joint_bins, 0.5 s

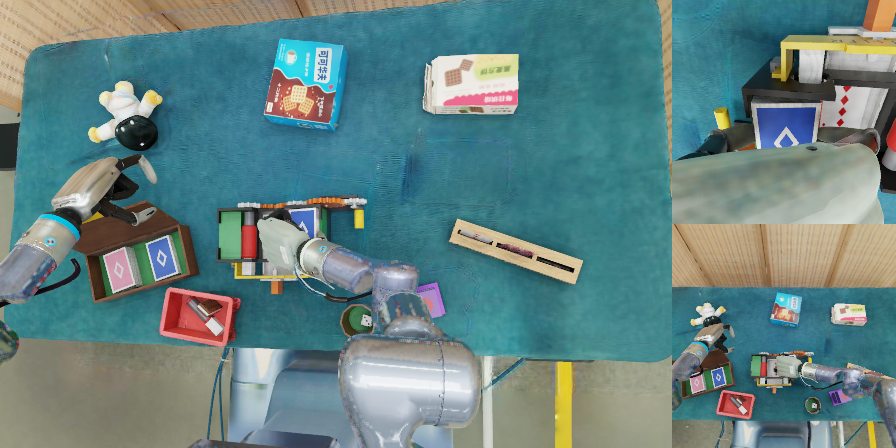R joints 91 -80 -19 -80 -90 41 -18, 402 -33 93, 20 -17 -97, -2 98 -17, 56, tips -8 92 124, -19 144 141, -25 92 89, -46 87 89, -60 89 72. L joints -47 -58 -50 -111 -36 50 77, 461 191 238, -1 -77 -64, 98 12 -15, 42, tips 28 92 118, 48 136 134, 43 85 81, 56 87 66, 71 88 55. Camera 342 -253 906, 10 19 -98, 1 -98 -19

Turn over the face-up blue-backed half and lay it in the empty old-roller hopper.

128 127 129 128 129 128 127 189 128 127 130 128 133 128 128 128 128 128 128 128 128 128 128 163 141 128 117 164 85 146 131 128 128 128 128 130 128 128 128 128 128 128 128 128 128 128
